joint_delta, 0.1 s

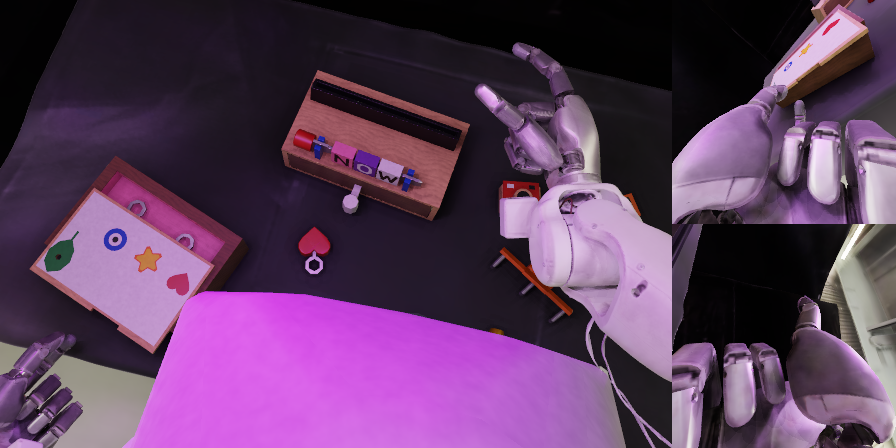R joints 64 -45 -3 86 -9 -30 24, 552 -84 186, 42 91 4, -82 35 45, 95, tips -64 -42 199, -64 -157 197, -26 -77 97, -6 -78 92, 12 -86 82. L joints 91 -116 -74 120 23 0 27, 168 362 70, 94 -34 -1, 0 0 -100, 20, tips -44 82 193, -43 113 194, -27 81 94, -5 83 90, 13 89 80. Camera 174 24 794, 27 6 -96, 21 -98 0

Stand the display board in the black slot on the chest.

L508521495497516498509501t500500500
